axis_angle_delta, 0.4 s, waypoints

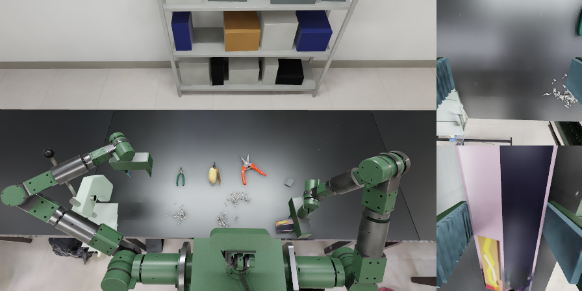R 220 -271 24, 0 1 -100, -99 -12 0, 52. L 391 420 182, 0 1 -100, 4 -100 -1, 86. Camera -89 38 1206, 52 3 -85, 2 -100 -2

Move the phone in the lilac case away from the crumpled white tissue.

right position: 0.1 0.0 -0.9; rotation: -0.04 0.24 0.97 0.4; gripper: 7.1
left rotation: 0.74 0.62 -0.27 0.1
